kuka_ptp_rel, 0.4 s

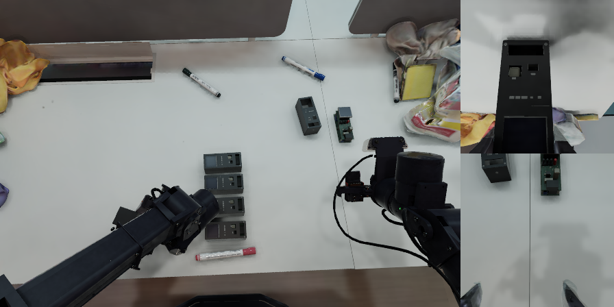R joints 1 74 56 -35 0 0, 345 -300 142, 58 0 -82, 1 -100 1, 57. L joints -43 107 76 -79 -41 58, 274 201 85, 23 64 -73, -94 34 0, 39. Camera 158 -3 756, 38 -2 -93, -3 -100 1

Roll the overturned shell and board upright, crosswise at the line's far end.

R: GRIP(58.0)
L: PTP_REL {A1 2.04, A2 0.48, A3 15.18, A4 5.69, A5 6.25, A6 15.78}
L: GRIP(0.0)
